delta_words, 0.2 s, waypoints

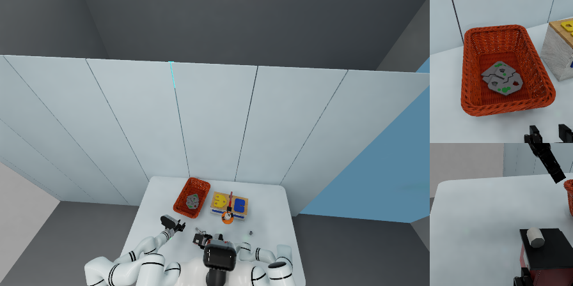R -63 1271 290, -78 57 27, 33 0 95, 49. L -203 1189 377, 29 75 59, 89 1 -45, 33. Camera 1340, 1 73 68, 100 -2 0

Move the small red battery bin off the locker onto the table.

R left 53 down 20 away 1 cw 3 tipleft 1 close 43 L up 1 tipaway 0 open 1
